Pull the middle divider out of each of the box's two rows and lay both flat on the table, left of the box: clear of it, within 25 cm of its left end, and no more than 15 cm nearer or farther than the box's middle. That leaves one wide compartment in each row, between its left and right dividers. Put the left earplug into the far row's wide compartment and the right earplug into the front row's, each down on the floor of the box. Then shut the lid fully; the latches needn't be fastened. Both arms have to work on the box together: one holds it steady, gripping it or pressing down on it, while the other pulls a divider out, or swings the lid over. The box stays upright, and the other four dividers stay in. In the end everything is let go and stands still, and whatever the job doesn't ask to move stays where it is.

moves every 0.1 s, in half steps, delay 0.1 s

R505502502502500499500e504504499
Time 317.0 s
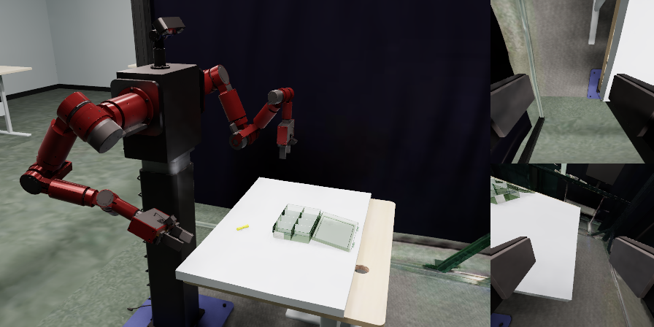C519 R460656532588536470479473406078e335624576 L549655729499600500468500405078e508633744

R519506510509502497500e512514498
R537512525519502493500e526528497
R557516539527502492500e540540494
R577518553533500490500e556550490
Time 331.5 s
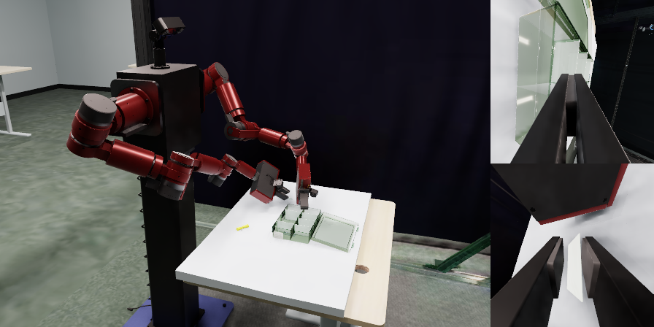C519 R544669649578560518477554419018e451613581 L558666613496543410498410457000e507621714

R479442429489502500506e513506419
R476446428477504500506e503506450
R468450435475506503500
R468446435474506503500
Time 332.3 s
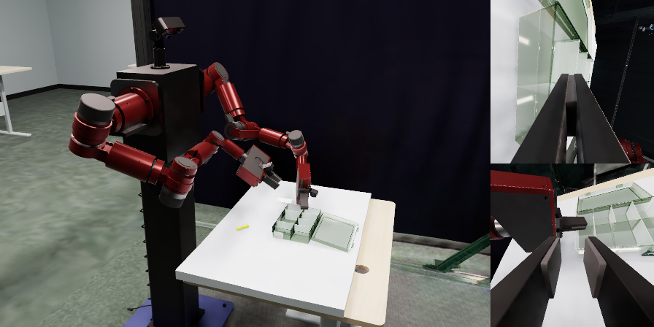C519 R532645619578562490469523408023e455611564 L558667613496543410498410457000e507621714

R483472464486504503500
R498492494e498504501
Re494508502
hold
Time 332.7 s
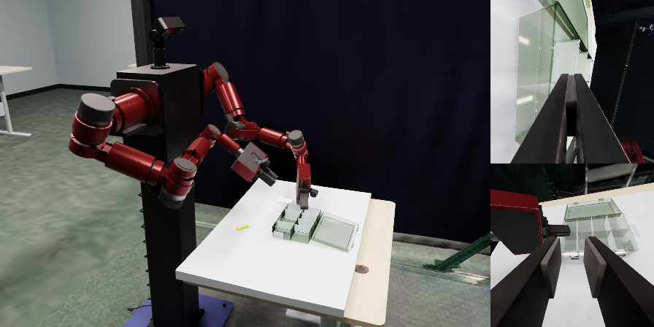C519 R530642615577562484467517407023e455612563 L558667613496543410498410457000e507621714

hold
hold
R504502499e499502498
R519508495e497504503
R539516490497502499500e497506510
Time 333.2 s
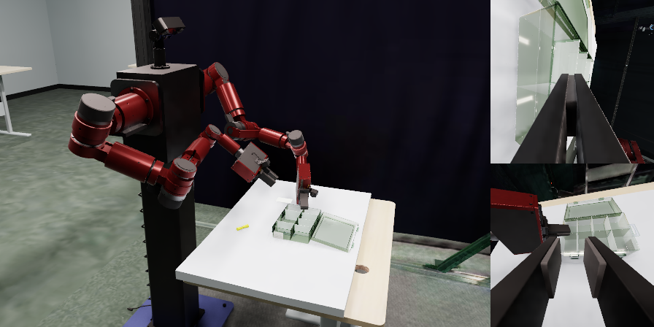C519 R532642614577562485468517407023e454613564 L558667613496543410498410457000e507621714

R553526483495504498500e495506515
R563532473493504498500e493508517
R567538463492504501500e494508519
R567544455490504502500e493508522
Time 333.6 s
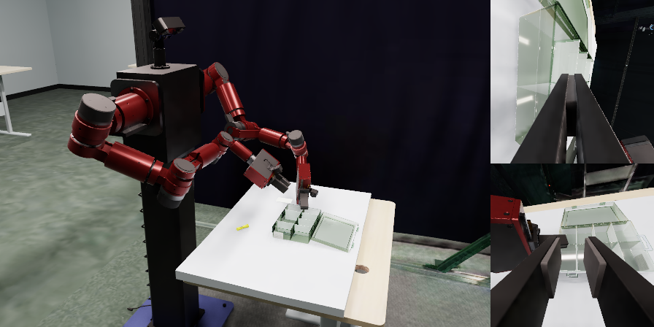C519 R545649609577560480466513407023e453614567 L558667613496543410498410457000e507621714

R562546448488502502500e493508522
R552546445488502502500e492508520
R542542445488502502500e492508520
R531536450490502502500e493506517
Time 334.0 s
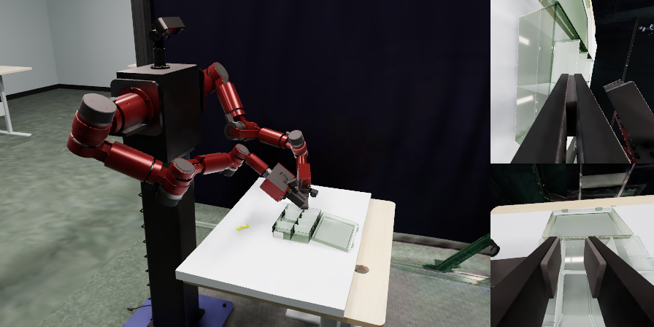C519 R557658597576559474465504406023e452615571 L558667613496543410498410457000e507621714

R520530461492502503500e496504512
R511518477e496502508
R504508492e499502503
hold
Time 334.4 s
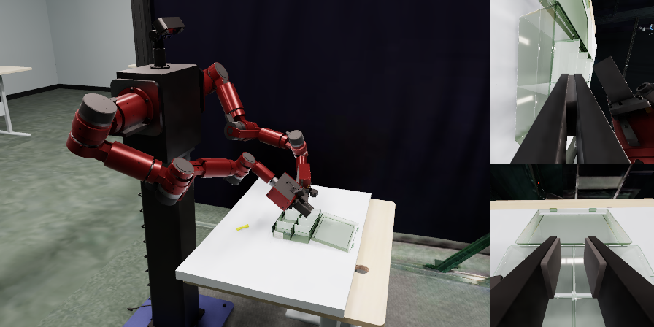C519 R560662592576559471464500407023e451616573 L558667613496543410498410457000e507621714

hold
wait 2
R499512498
R501522496
R501526496
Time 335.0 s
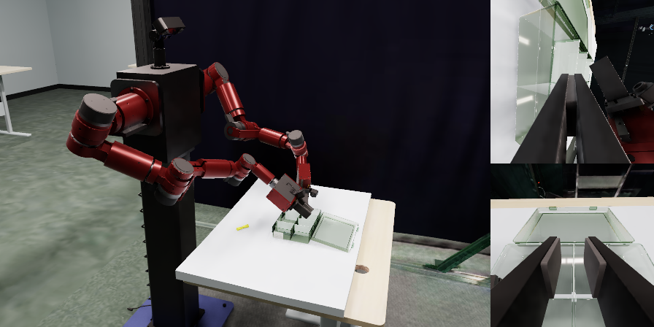C519 R560664591575559471464500407023e451616574 L558667613496543410498410457000e507621714

R502526499
R500526500
R498526501
R498516501498502501476
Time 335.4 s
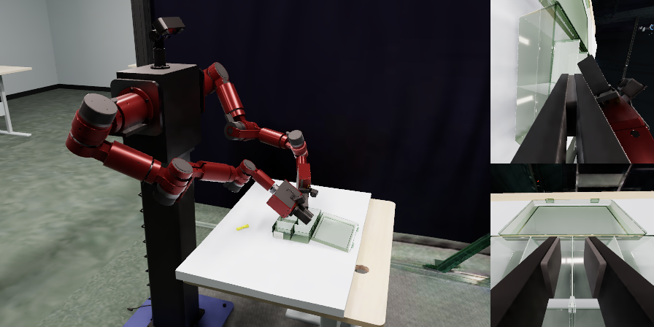C519 R560670591575559471464501407023e450617576 L558667613496543410498410457000e507621714

R500504500498502501476
R501500502500500500492
hold
hold
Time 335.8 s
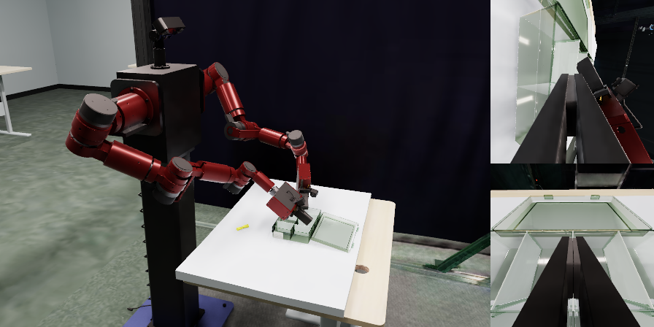C519 R560670591575559470463500407000e450617578 L558667613496543410498410457000e507621714

hold
R500490500
R500480500
R500464500
R500454500
R503450501
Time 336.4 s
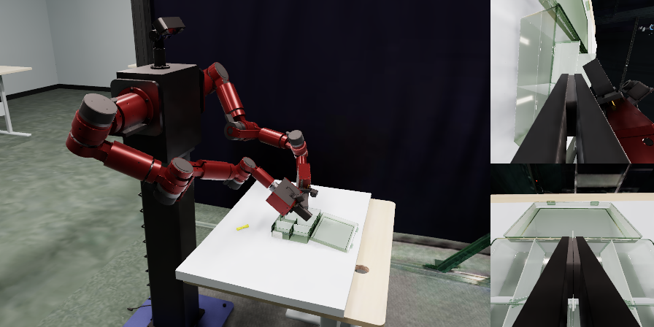C519 R560664591575559470463500407000e451616574 L558666613496543410498410457000e507621714

R503448501
R476446517508498497500
R451446530515496495500
R441450532517496494500
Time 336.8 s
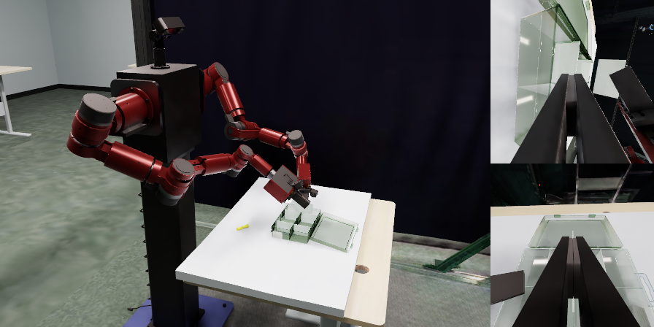C519 R555652595577559474465505407000e451617569 L558666613496543410498410457000e507621714

R440452534517498494500
R441450536517498494500e476530492
R441450536518496496500e476528498
R464474524512498498500
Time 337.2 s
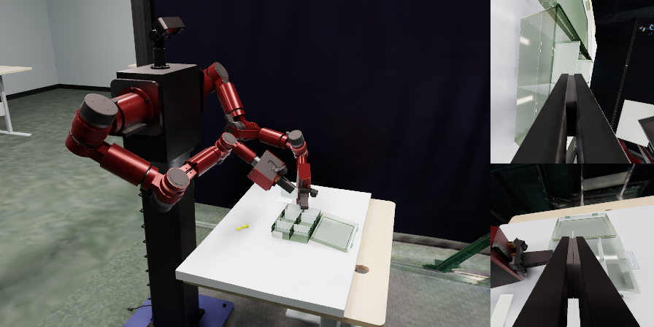C519 R542641602579558483467518407000e448622564 L558666613496543410498410457000e507621714

R491494505
hold
hold
hold
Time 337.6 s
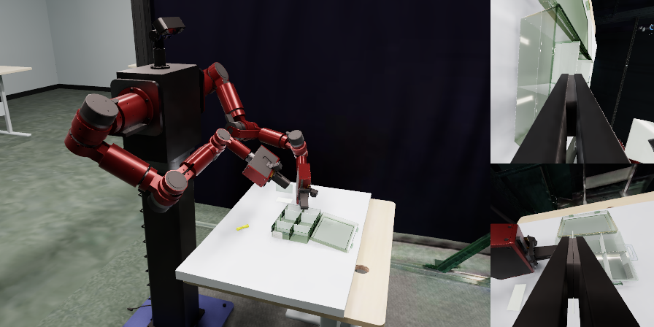C519 R541640603580558484467520408000e446624564 L558666613496543410498410457000e507621714

hold
R502506506e499502503
R508522523509500495500e493508509
R513542542517502489500e485516516
R510562558521502488500e477522525
R506574575524498489500e473524531
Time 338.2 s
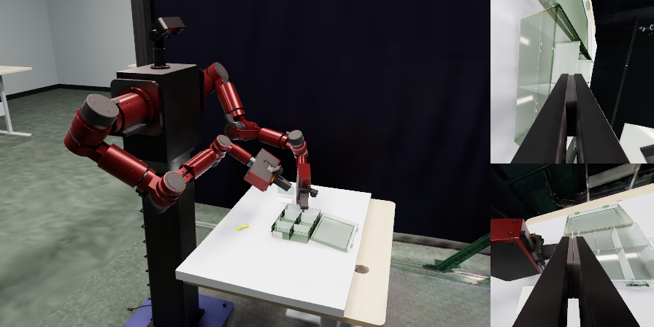C519 R544648611584554489468533411000e444626567 L558667613496543410498410457000e507621714

R498582584524494491500e471524532
R488580585525492493500e470522530
R479574578522490496500e472520527
R478562563517490500500e476514522
